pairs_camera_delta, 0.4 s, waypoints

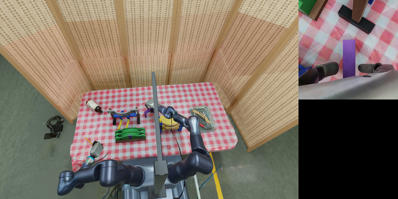R 2 95 1384, -25 70 67, -57 -67 48, 34, tips -11 91 121, -27 119 148, -30 76 98, -43 78 82, -58 81 72. L -435 385 1257, -45 13 89, 65 -64 42, 33, tips -3 90 120, 15 116 148, 17 78 90, 32 83 76, 51 85 69. Camera 1282, -2 -56 -83

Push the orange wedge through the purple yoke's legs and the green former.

R: position x=-2 y=+0 z=+0 rotation rx=+0.4 ry=-0.2 rz=+0.1 grip=-34 thumb thumb_x=+1 thumb_y=+3 thumb_z=-6 index index_x=+0 index_y=-8 index_z=-2 little little_x=+0 little_y=+0 little_z=+0 | L: position x=+0 y=+0 z=+0 rotation rx=+0.0 ry=-0.1 rz=+0.1 grip=+5 thumb thumb_x=+0 thumb_y=+0 thumb_z=+0 index index_x=+0 index_y=+0 index_z=+0
